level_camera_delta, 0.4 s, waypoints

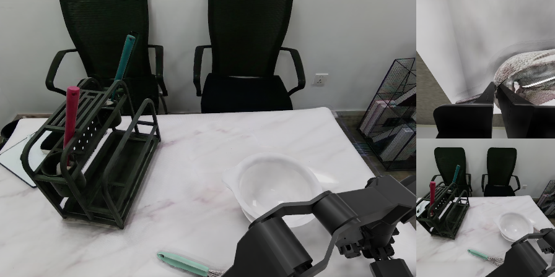R 384 597 239, 30 95 0, -2 1 100, 2. Camera 642, 1 70 71, 100 -1 0

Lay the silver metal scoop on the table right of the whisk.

R500502500500500500498
